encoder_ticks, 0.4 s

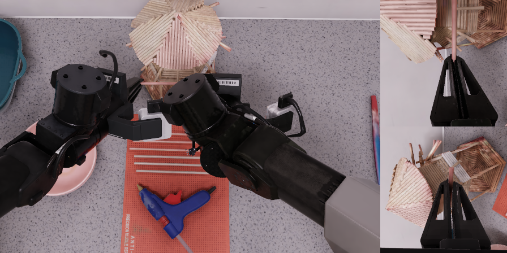R joints 46 119 -99 25 -41 122, 422 -56 197, 76 -8 -65, -65 0 -76, 3. L joints -32 106 -70 -7 4 74, 426 83 194, 69 -41 -59, -65 1 -76, 3. Camera 149 7 857, 30 -2 -95, 0 -100 2
2575,3398,918,2332,1582,3434,3,1682,3250,1255,1973,2089,2893,3

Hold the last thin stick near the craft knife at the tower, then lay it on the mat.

2575,3398,917,2332,1583,3434,0,1682,3250,1255,1973,2089,2893,0
